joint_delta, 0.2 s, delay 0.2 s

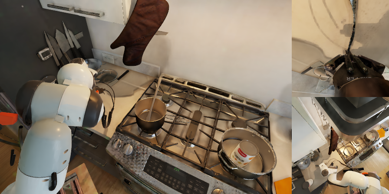R joints 22 32 41 -107 -31 147 4, 347 613 33, 8 27 -96, -96 27 0, 8. Camera 214 -251 788, 40 59 -70, 82 -57 -1

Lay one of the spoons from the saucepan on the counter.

R499498501499500499501492
